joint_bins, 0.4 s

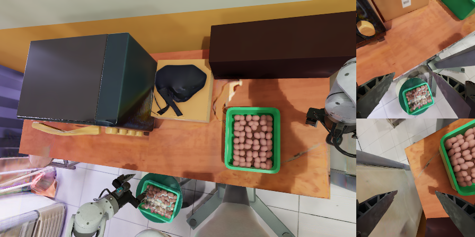R joints -117 67 103 -102 37 -42 69, 337 -271 217, -22 -21 -95, 36 89 -28, 81. L joints 28 61 5 -135 -47 14 -45, 115 390 106, 35 -23 -91, -56 -83 0, 83. Camera 290 -6 855, 13 30 -95, 3 -95 -30

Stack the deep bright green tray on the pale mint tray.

128 128 128 128 128 128 128 255 123 126 134 133 134 125 128 255
